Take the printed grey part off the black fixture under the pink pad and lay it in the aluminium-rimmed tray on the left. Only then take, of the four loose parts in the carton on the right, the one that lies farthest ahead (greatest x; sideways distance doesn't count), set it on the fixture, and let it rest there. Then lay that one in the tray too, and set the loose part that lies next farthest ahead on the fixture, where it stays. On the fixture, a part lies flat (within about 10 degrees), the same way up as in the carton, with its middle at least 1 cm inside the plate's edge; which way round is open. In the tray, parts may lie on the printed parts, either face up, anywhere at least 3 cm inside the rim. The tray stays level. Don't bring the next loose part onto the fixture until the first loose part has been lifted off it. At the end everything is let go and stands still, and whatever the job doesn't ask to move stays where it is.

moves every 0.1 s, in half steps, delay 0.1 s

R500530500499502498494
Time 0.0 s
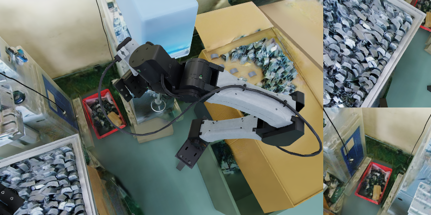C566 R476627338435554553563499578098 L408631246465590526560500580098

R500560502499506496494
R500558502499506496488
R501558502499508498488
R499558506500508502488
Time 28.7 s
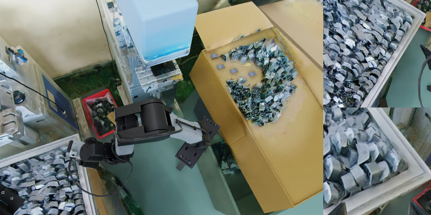C566 R419711294418557509511500599047 L408631246465590526560500580098

R547466575500526502500
R552468572500526502500
R558470576500528502500
R567470586500530502500
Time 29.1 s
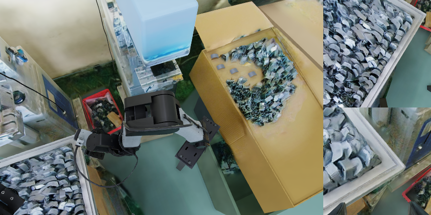C566 R426707304419556517521500598047 L408631246465590526560500580098

R556474573500526502500
R559476570500526502500
R565476571500528500500
R575474580500532500500
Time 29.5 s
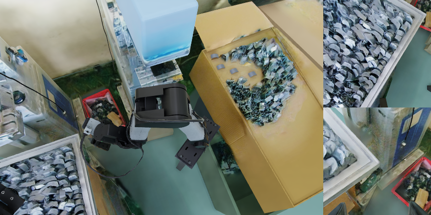C566 R433704314421556525531501595047 L408631246465590526560500580098

R560476566501526502500
R562478565501528502500
R570484569500528502500
R579480579500532502500
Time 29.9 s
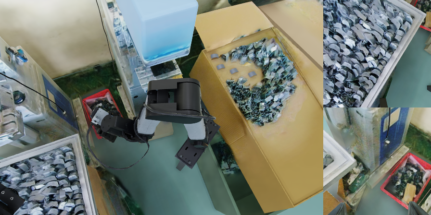C566 R440701323424556534541501591047 L408631246465590526560500580098

R567484564500528502500
R568486560501528502500
R576488562502530500500
R588488571502534500500
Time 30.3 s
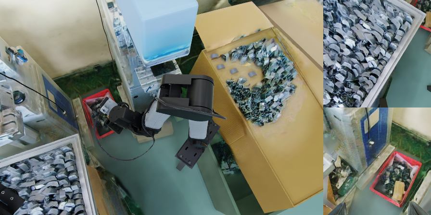C566 R448699333428555542551501586047 L408631246465590526560500580098

R571488556501528502500
R573490555500530502500
R581494557500532500500
R591490566501536502500
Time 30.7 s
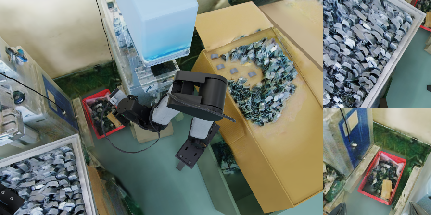C566 R457697342434554551562501579047 L408631246465590526560500580098

R576494552501530502500
R579498548500530502500
R585498548500532502500
R596498554500536502500
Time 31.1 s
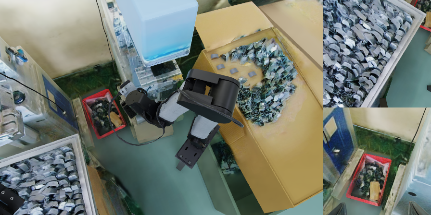C566 R466695350440553560572502569047 L408631246465590526560500580098

R578500542500530500500
R581502538500530500500
R589502540500532500500
R600502545501536502500
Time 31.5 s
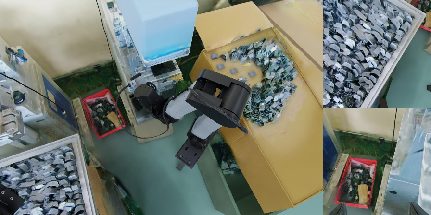C566 R476694358449552568581503559047 L408631246465590526560500580098

R581504532500530500500
R582506528500528500500
R589502532500532502500
R601504535500536502500
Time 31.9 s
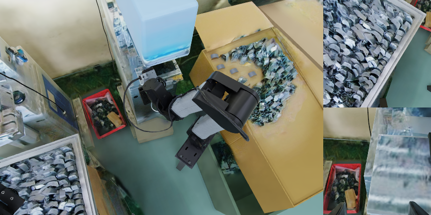C566 R487693365459551576589503546047 L408631246465590526560500580098

R579506521500528500500
R581510516498526500500
R590510518498528501500
R600510520498532501500
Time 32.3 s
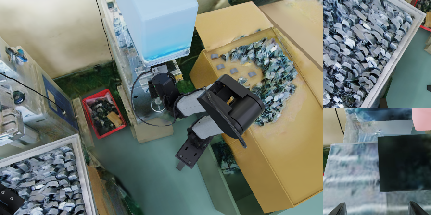C566 R499692372471550582595504531047 L408631246465590526560500580098

R576512510496524499500
R575512506496522499500
R585512506496524499500
R597510509496528499500
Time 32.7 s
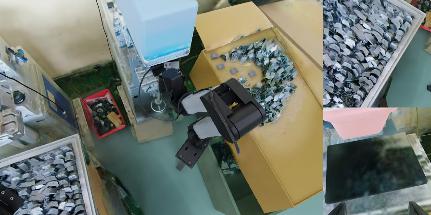C566 R511692377483550585598506516047 L408631246465590526560500580098

R574514502494522499500
R572514499494520499500
R580512503494524501500
R591510508494528501500
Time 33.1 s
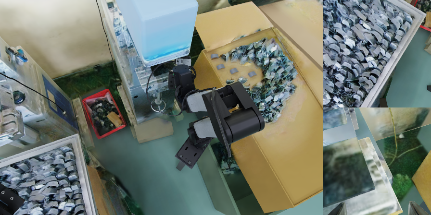C566 R524693380495552585600506502047 L408631246465590526560500580098

R569506505498520500500
R565504512498520500500
R572504518496524501500
R585502525496530501500
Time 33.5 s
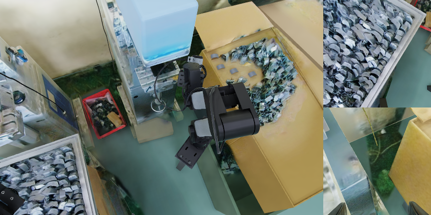C566 R537695381507555583599506487047 L408631246465590526560500580098

R559496519500522500500
R559504519498524500500
R570506525496528501500
R577504531498534501500
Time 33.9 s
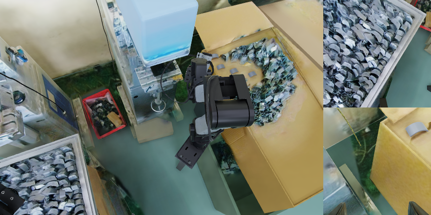C566 R547696385518557580597505475047 L408631246465590526560500580098

R574504541498538501500
R573512547494544501500
R565510538496542501500
R559512543496544499500
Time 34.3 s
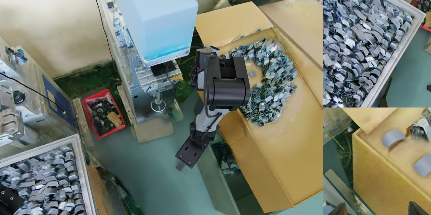C566 R556698394529561574592504460047 L408631246465590526560500580098

R554518548496546499500
R547516542496542499500
R540514539499540498500
R532512537500534498500
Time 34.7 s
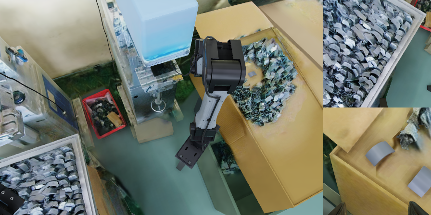C566 R562702403541564564583502445047 L408631246465590526560500580098

R526514535500530498500
R523510524500526498500
R520510517500522498500
R519508513501518496500
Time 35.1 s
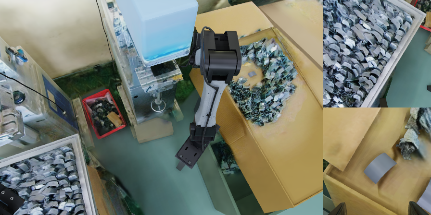C566 R564705409548566559577501436047 L408631246465590526560500580098

R518508509501516496500
R517508506499514496500
R516508504499512498500
R515508506500512498500
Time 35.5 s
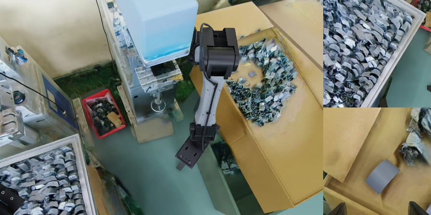C566 R566707412550566556574501433047 L408631246465590526560500580098

R516508504500510498500
R516506500501510496500
R515502496499510496500
R516498494501510496500
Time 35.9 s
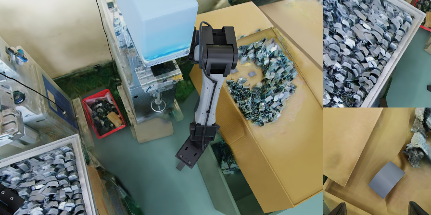C566 R566709414551566555573501432047 L408631246465590526560500580098

R514496495501508496500
R514498493501508496500
R514498493501508496500
R514498493501508496500
R514496493501508496500
R514498493501508496500
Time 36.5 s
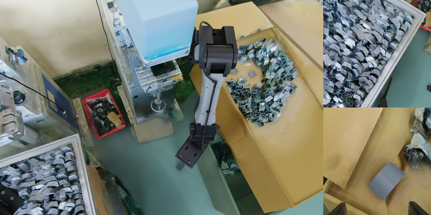C566 R566709414551566555573501432047 L408631246465590526560500580098

R512498493500508498500
R510498494500506498500
R510498494500506498500
R510498494500506498500
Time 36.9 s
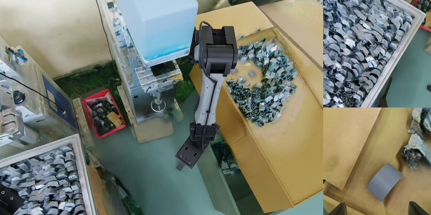C566 R566709414552565555572500431047 L408631246465590526560500580098

R510498494500506498500
R510498494
R510498494
R510498494
R509498496
R507500496
R505500497
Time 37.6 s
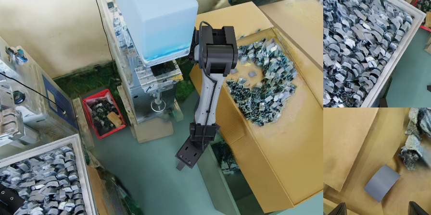C566 R567709414553565554571500430047 L408631246465590526560500580098

R503500497
hold
R503500497
R503500497
R503500497
R506502499498510501500
R510504502497518503500
R516504512499530504500
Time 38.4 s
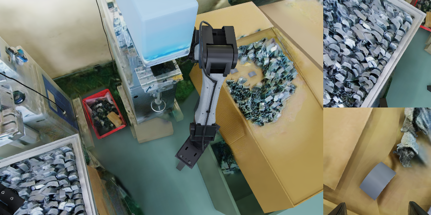C566 R568709413555566551569498428047 L408631246465590526560500580098

R519504515501540504500
R519506515503542505500
R517504514507542504500
R513504514509538504500
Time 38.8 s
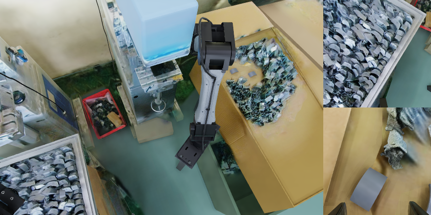C566 R571711414561570537555495417047 L408631246465590526560500580098

R512506511509536504500
R510506511507530504500
R510508511508526502500
R510508509508520502500
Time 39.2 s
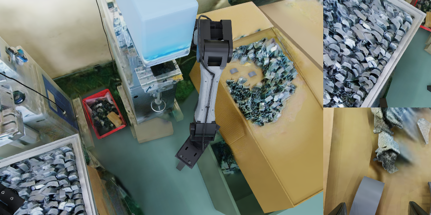C566 R573712416565571526540497409047 L408631246465590526560500580098

R509512506506516501500
R508512502502510500500
R506514501
R506514499
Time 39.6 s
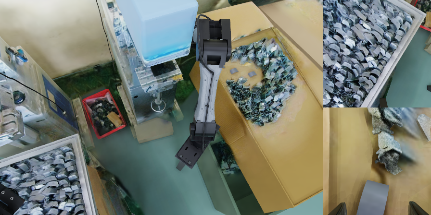C566 R573713417566571524534500406047 L408631246465590526560500580098

R506514499
R506512501
R508512502
R507512504
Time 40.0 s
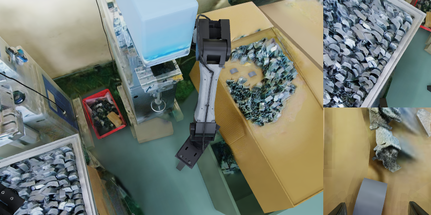C566 R573715416566572522534499406047 L408631246465590526560500580098

R509514504
R507514504
R507514504
R507508504
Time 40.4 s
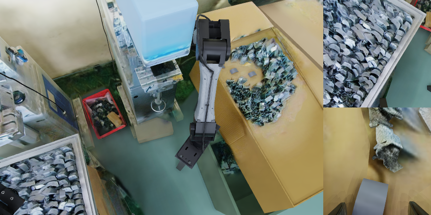C566 R573717416566572522533499406047 L408631246465590526560500580098

R507504504
R507502504
R505502503
R505502503
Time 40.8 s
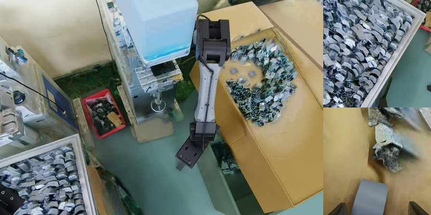C566 R574717417566572522533499406047 L408631246465590526560500580098

R506502501
R504502501
R504502501
R504502501
R504502501
R504502501
R502502500
hold
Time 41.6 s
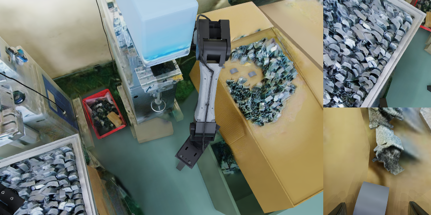C566 R574717417566571523533500405047 L408631246465590526560500580098

hold
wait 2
R500500502500498500494
R500502502500498500494
R500502500500498500488
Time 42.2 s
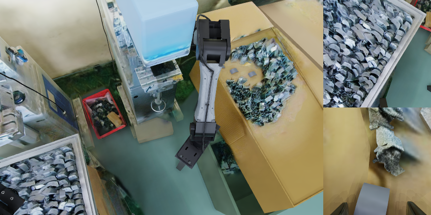C566 R574717417567571523533500405043 L408631246465590526560500580098

R499502498498500500488
R499504496498500500488
R499504496498500500488
R499504496498500500488
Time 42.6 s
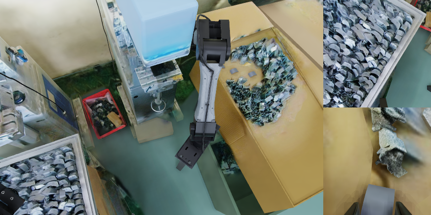C566 R574717418567571523533501405026 L408631246465590526560500580098

R499502496498500501488
R499502496498498501488
R499502496498498501494
R499504496498498501494
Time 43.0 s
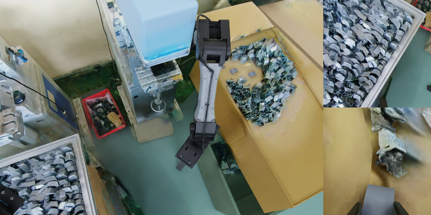C566 R574717418567571523533500405024 L408631246465590526560500580098

R498482493498498501494
R498460491498498500504
R494450464500490498500
R491442442505484497500
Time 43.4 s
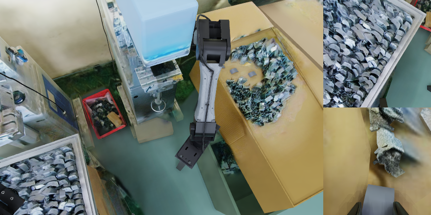C566 R575717416567571523533499406024 L408631246465590526560500580098

R489442434503482497500
R485460426501478496500
R481478419501472494500
R478492404499470496500
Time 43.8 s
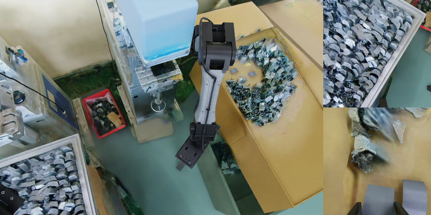C566 R574710407567567532540504408024 L408631246465590526560500580098

R480496423495474497500
R472492429497470497500
R464488429501466496500
R458490420501462496500
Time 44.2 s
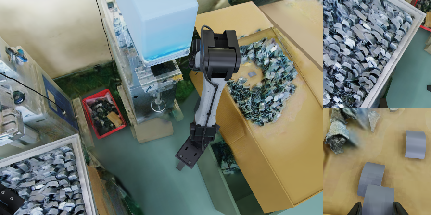C566 R573710395566563541550504413024 L408631246465590526560500580098

R441482430502456492500
R429476437502450490500
R440480459499460494500
R432472473500458492500
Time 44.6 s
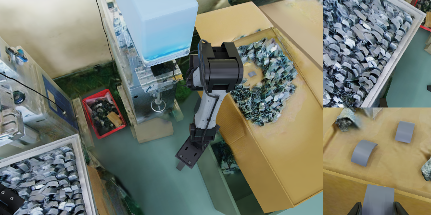C566 R565706385560558556565505425024 L408631246465590526560500580098

R419460484504454491500
R406450489508450492500
R409452492510452492500
R424466492506460493500
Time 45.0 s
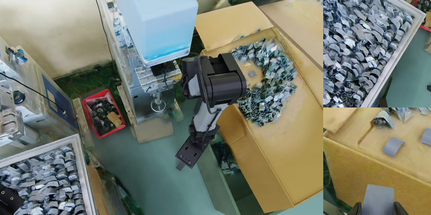C566 R554699384549552570580505440024 L408631246465590526560500580098

R423478479504460493500
R418482472506458491500
R431488471506464493500
R435494463504462493500
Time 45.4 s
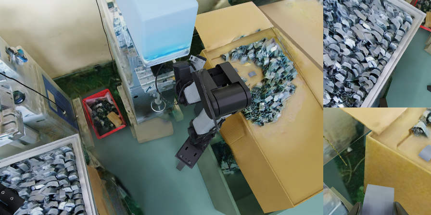C566 R541694383535546582591505458024 L408631246465590526560500580098

R430498456504460491500
R442500461502466492500
R440504467500462492500
R433502471501456494500
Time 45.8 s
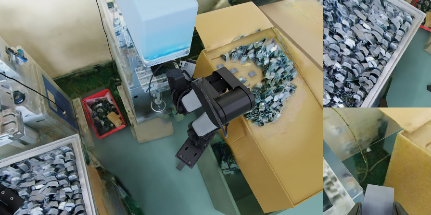C566 R530692380521542588597503476024 L408631246465590526560500580098

R424502483499448494500
R421504493497444495500
R424508506493442494500
R425512513491442496500
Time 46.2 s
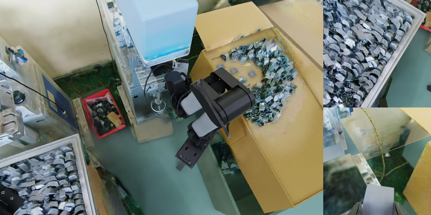C566 R520690380504539592600501496024 L408631246465590526560500580098

R442506510494456499500
R442496517498460501500
R448496518498464501500
R454496518498468501500
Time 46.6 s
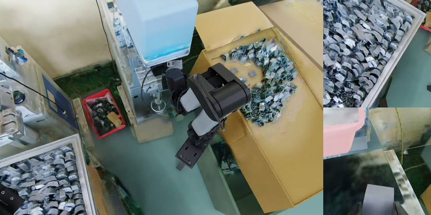C566 R514692382488542590599499513024 L408631246465590526560500580098

R457500514500472502500
R463504509500474502500
R469506509498478501500
R471502507500480502500
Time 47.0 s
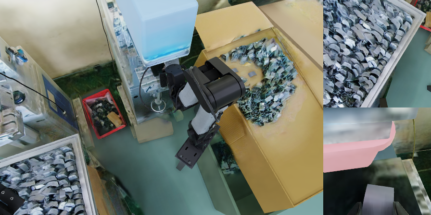C566 R510693386480543588598499522023 L408631246465590526560500580098

R474498506501482502500
R476502504500484502500
R478504505500486502500
R480502505501488504500
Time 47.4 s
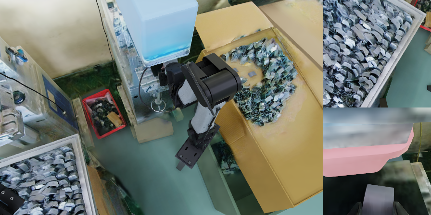C566 R508694388477544587597499526023 L408631246465590526560500580098

R484500500501490504500
R484498496499490504500
R484494496501490502500
R484494496501490502500
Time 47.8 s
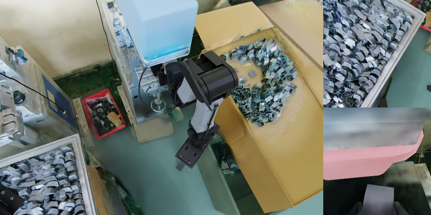C566 R508695388476544587596499527023 L408631246465590526560500580098

R486496497501492502500
R486494497501492504500
R486494497501492504500
R487494495499492504500
R487494495499492504500
